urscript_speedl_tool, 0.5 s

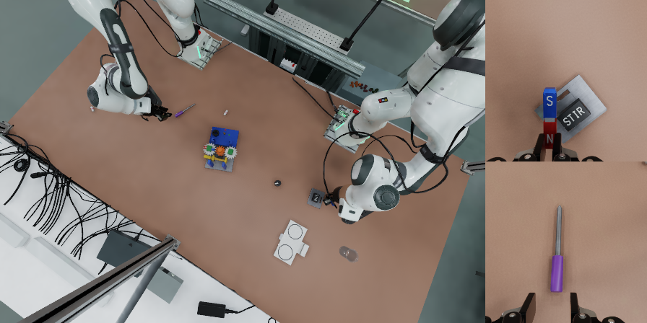R -410 889 445, 37 89 28, 60 0 -80, 36. L 403 855 3, 3 100 0, -88 2 -47, 11. Camera 971, 0 98 19, 100 1 0

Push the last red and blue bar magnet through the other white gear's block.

speedl(in_tool([0.000, 0.000, 0.000, 0.00, 0.00, 0.00]), a=5) # right
rq_move(154) # right
speedl(in_tool([-0.226, 0.134, -0.001, 0.00, -0.01, 1.34]), a=5) # left
rq_move(255) # left
